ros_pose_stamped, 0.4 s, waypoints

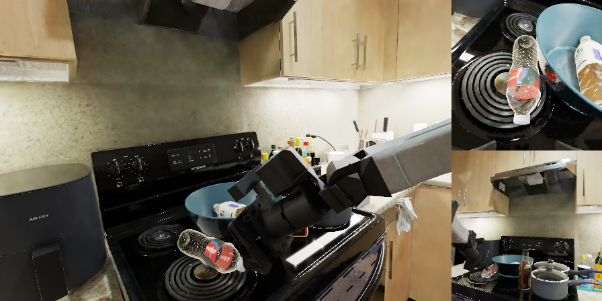R 399 191 86, 80 13 -59, 29 -94 19, 74. Camera 87 470 368, 81 -56 -15, -58 -81 -7
pose: {position: {x: 0.3993, y: 0.1915, z: 0.0858}, orientation: {x: 0.875, y: 0.175, z: 0.451, w: 0.019}}
gripper: {position: 0.0740}

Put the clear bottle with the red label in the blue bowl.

pose: {position: {x: 0.4011, y: 0.1989, z: 0.0884}, orientation: {x: 0.868, y: 0.165, z: 0.469, w: 0.015}}
